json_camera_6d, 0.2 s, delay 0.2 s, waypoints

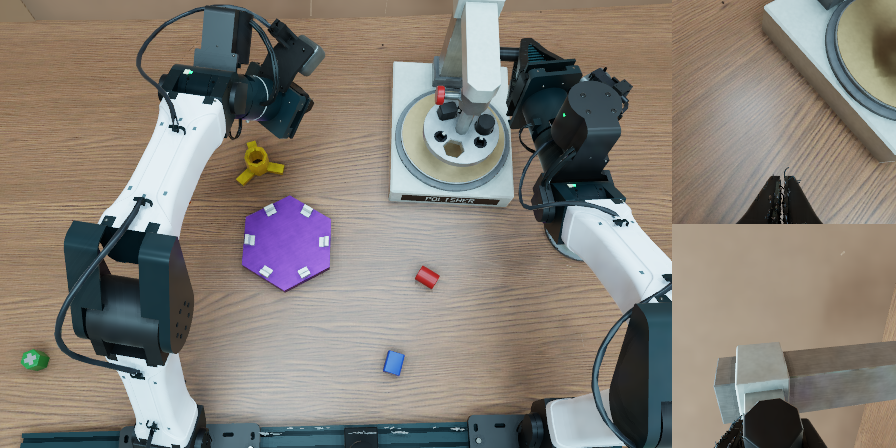R 257 -232 781, -12 -87 47, -1 47 88, 19. L -45 -177 850, 57 -10 82, 70 59 -41, 0. Camera 903, 1 -33 -94
{"right": {"position": [0.257, -0.232, 0.781], "rotation": [0.992, -0.104, 0.064, -0.007, 0.474, 0.880], "gripper": 0.019}, "left": {"position": [-0.045, -0.177, 0.850], "rotation": [0.442, -0.800, -0.406, 0.695, 0.591, -0.408], "gripper": 0.000}}

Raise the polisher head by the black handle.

{"right": {"position": [0.257, -0.234, 0.775], "rotation": [0.992, -0.106, 0.062, -0.007, 0.453, 0.892], "gripper": 0.050}, "left": {"position": [0.035, -0.187, 0.791], "rotation": [0.335, -0.467, -0.818, 0.176, 0.884, -0.432], "gripper": 0.000}}
